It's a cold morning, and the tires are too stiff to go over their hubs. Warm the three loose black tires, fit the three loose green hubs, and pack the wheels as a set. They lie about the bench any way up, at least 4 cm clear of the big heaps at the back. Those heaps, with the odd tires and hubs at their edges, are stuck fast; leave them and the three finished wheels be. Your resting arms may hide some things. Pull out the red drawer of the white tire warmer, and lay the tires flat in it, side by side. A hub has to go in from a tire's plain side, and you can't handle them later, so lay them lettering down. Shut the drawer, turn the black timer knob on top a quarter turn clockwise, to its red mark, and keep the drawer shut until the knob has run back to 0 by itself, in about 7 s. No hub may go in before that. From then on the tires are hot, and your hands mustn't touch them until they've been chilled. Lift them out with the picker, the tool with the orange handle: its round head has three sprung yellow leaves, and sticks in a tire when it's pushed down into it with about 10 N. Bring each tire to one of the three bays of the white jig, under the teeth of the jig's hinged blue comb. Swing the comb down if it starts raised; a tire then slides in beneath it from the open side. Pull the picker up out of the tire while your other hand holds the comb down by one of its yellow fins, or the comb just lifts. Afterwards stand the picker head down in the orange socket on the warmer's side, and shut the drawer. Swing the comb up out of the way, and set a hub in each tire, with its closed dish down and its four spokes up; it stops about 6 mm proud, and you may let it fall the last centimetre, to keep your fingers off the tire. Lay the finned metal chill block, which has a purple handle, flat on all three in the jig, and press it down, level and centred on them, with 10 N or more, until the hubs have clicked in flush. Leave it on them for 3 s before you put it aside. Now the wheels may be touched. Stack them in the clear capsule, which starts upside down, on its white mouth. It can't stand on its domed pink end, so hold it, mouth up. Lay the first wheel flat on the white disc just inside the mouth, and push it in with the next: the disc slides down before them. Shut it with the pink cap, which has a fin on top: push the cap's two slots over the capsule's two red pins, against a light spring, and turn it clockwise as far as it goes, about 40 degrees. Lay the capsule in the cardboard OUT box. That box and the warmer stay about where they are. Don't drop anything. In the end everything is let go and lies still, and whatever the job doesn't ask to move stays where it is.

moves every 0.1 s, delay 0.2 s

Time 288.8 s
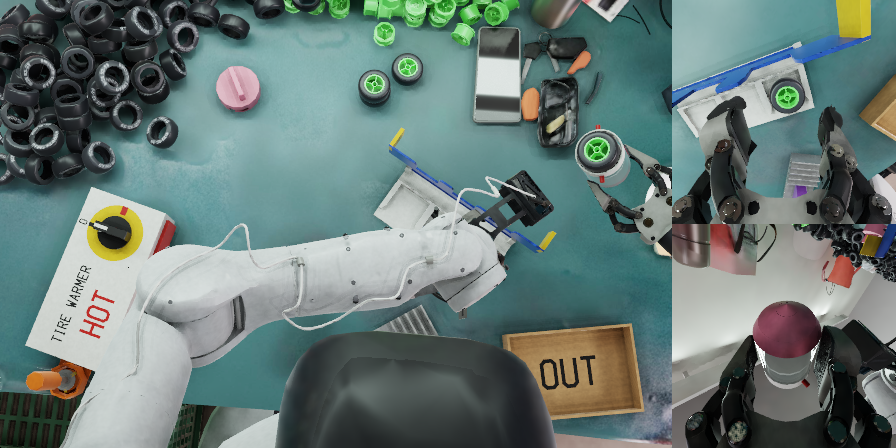C580 R588770320433513573432528432060e635700225 L555804292530592524562501421065e460730269

L502509498
L502508498
L501505498
L501502498
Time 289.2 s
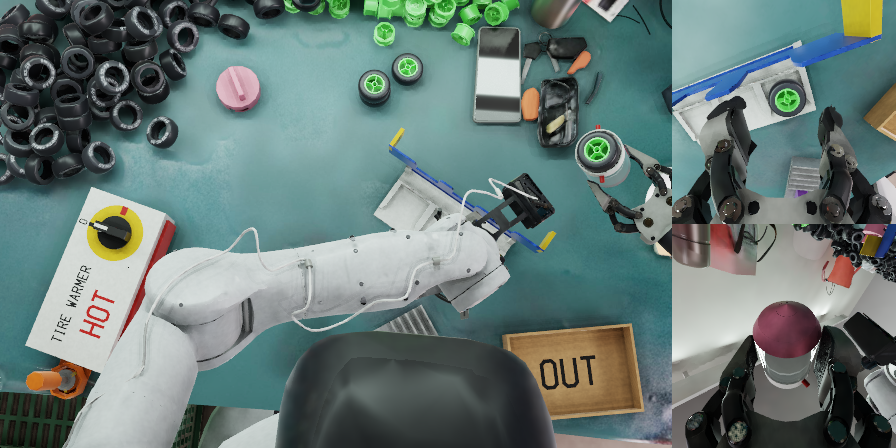C580 R588770320433513573432528432060e635700225 L555806292528593524561502421065e461730268

L502501498
L501501498
L501501498
L501501498
L501501498
L501501498
L501500498
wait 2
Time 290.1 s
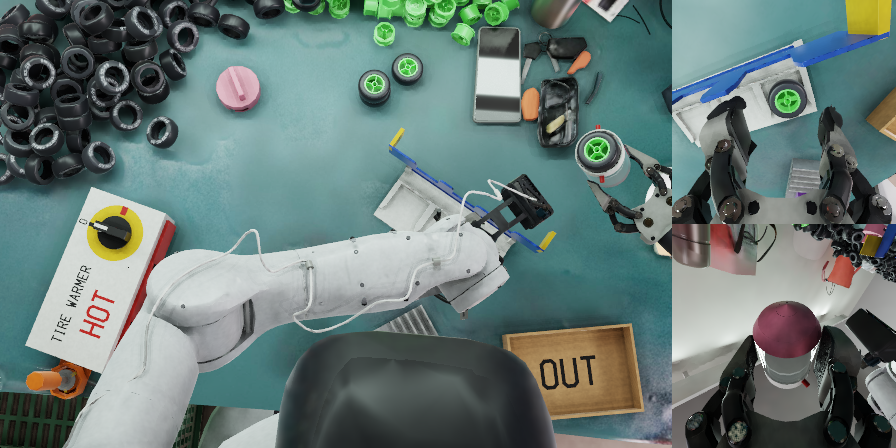C580 R588770320433513573432528432060e635700225 L555808292528593524561502421065e462730268

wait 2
L501504500
L501508500
L500511499
L499511499
L500511499
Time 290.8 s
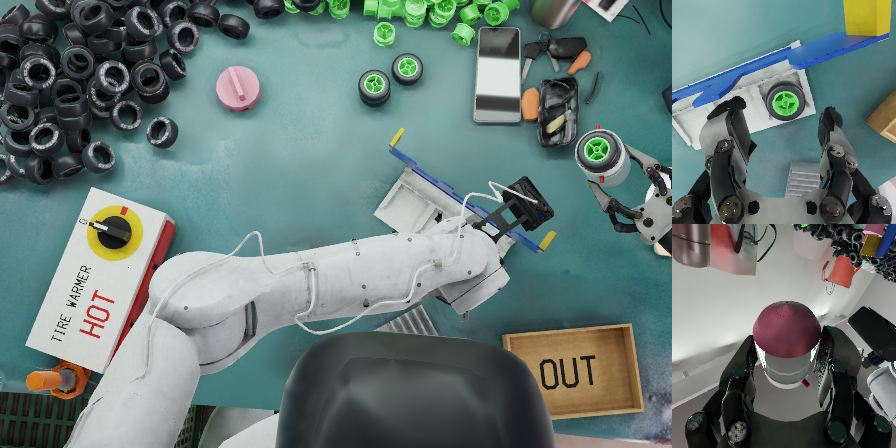C580 R588770320433513573432528432060e635700225 L556809292528593524561502421065e462731267

L500511500
L500511500
L500510500
L500509500
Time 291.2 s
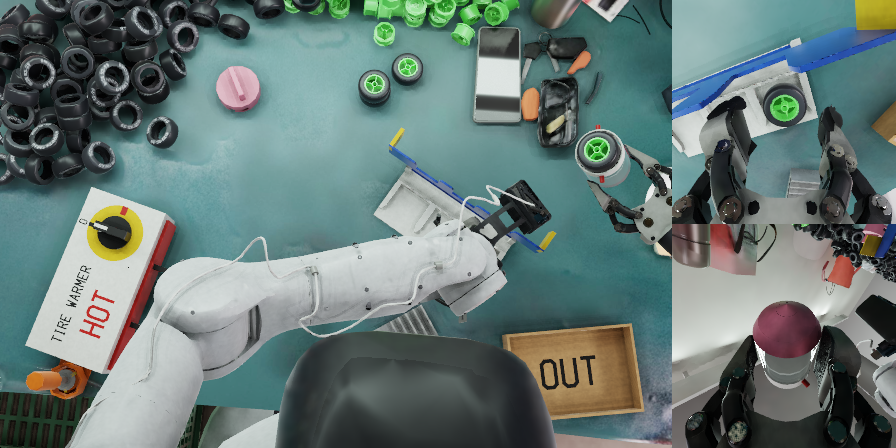C580 R588770320433513573432528432060e635700225 L556813291528593524561502421065e463732266

L500509500
L499509500
L499508499
L500507499
